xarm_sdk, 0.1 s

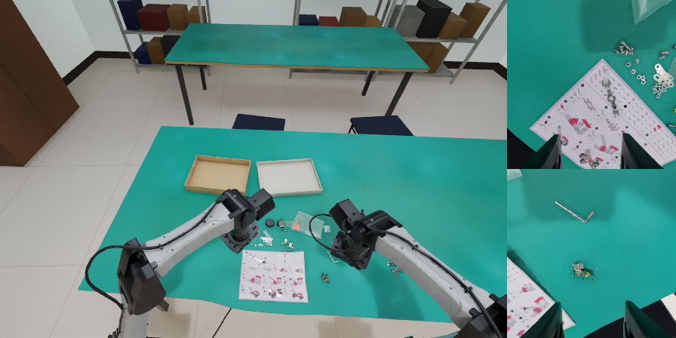R 256 -242 143, 11 -4 -99, -51 -86 -2, 41. L 285 80 159, 12 4 -99, 73 -68 6, 40. Camera -46 25 883, 66 3 -75, 5 -100 0
right.set_servo_cartesian([256.2, -241.6, 142.5, -178.8, -6.4, -31.1])
right.set_gripper_position(356)
left.set_servo_cartesian([285.1, 80.2, 158.6, 176.3, -6.2, 47.7])
left.set_gripper_position(344)

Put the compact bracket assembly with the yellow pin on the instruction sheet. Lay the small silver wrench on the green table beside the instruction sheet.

right.set_servo_cartesian([251.5, -226.6, 115.8, -179.9, -2.9, -36.4])
right.set_gripper_position(290)
left.set_servo_cartesian([279.3, 51.0, 132.8, 178.8, -2.9, 56.0])
left.set_gripper_position(279)
